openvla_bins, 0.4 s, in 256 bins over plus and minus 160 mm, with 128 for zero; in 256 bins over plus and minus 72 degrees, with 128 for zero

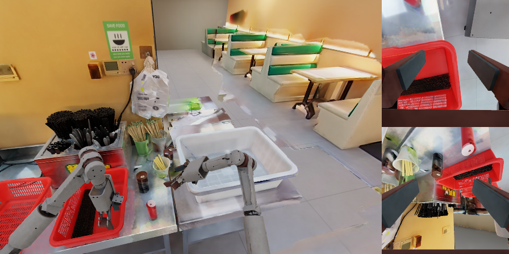R -83 206 747, -70 36 61, -41 50 -76, 78. L -289 342 680, -1 84 55, 4 55 -84, 65. Base. Head 0 34. Camera 817, 1 -84 -55

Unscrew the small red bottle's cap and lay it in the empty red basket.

128 128 128 128 128 128 254 128 128 128 128 128 128 216 140 117 126 128 128
